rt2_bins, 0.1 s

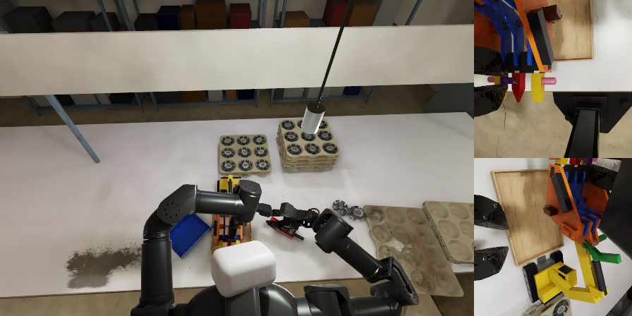R 416 -156 237, 39 60 -70, 92 -34 22, 24. L 326 30 259, -32 25 -91, -94 5 35, 9. Camera -57 16 1258, 64 -3 -77, -5 -100 0

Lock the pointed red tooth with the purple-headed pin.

0 128 128 128 128 128 128 188 128 128 128 128 128 128 255
